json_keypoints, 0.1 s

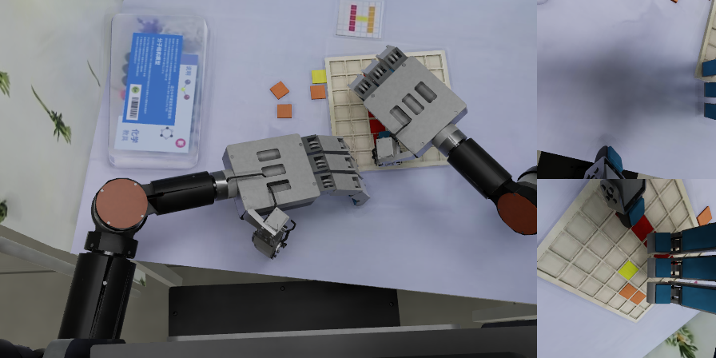R 439 -177 24, 16 -27 -95, -99 -10 -14, 17, tips -101 -69 134, -90 -97 126, -65 -113 122, -39 -128 118. L 270 -5 33, -12 15 -98, 70 -69 -19, 141, tips -105 37 147, -155 202 129, -125 219 128, -93 232 128. Camera 85 36 907, 28 -1 -96, -4 -100 0
{"right": {"points": [420.4, -144.7, 137.7, 457.6, -175.2, 26.2, 421.3, -178.7, 21.2], "thumb": [-100.8, -68.9, 133.5], "index": [-89.6, -96.7, 125.8], "middle": [-64.5, -113.1, 122.3], "ring": [-38.8, -128.2, 118.3]}, "left": {"points": [284.3, -23.0, 150.7, 326.4, -61.0, 17.7, 213.8, 50.3, 47.9], "thumb": [-104.9, 36.6, 146.9], "index": [-154.8, 201.6, 129.2], "middle": [-125.1, 218.8, 127.9], "ring": [-93.1, 232.1, 128.1]}}

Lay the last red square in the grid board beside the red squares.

{"right": {"points": [416.3, -138.0, 148.8, 455.2, -168.0, 37.4, 415.4, -171.9, 31.9], "thumb": [-100.9, -69.0, 133.5], "index": [-89.2, -96.1, 125.3], "middle": [-64.2, -112.5, 121.9], "ring": [-38.4, -127.6, 117.7]}, "left": {"points": [284.2, -23.0, 150.7, 326.5, -61.3, 17.7, 213.4, 50.5, 48.1], "thumb": [-104.9, 36.8, 146.9], "middle": [-125.2, 218.9, 127.9], "ring": [-93.5, 232.7, 127.8]}}
